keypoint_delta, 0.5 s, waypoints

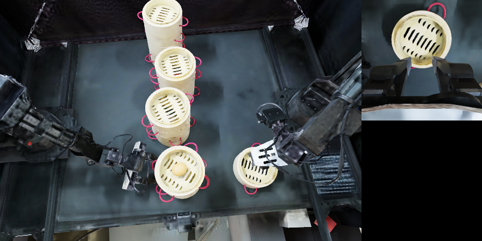R 237 641 131, -3 100 5, -98 -2 -19, 31. L -81 751 110, 84 50 -19, 22 0 98, 42. Camera 778, -2 93 37, 100 2 0

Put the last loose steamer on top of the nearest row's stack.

R554556511505501485495499487 L500499500491501459509501541
